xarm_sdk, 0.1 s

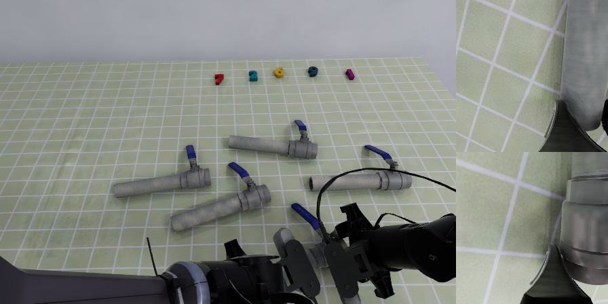R 219 -158 24, 37 21 -90, 86 29 42, 43. L 153 17 31, 26 2 -97, -91 -33 -25, 31. Camera 32 38 551, 62 0 -78, -2 -100 -2
right.set_servo_cartesian([218.9, -158.1, 24.0, 155.2, -4.4, 110.6])
right.set_gripper_position(363)
left.set_servo_cartesian([152.7, 17.4, 30.8, -165.4, -4.1, -71.3])
left.set_gripper_position(266)

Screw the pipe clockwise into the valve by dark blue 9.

right.set_servo_cartesian([219.1, -158.1, 24.1, 155.2, -4.4, 110.7])
right.set_gripper_position(259)
left.set_servo_cartesian([153.7, 10.7, 31.4, -148.3, -6.0, -73.1])
left.set_gripper_position(176)
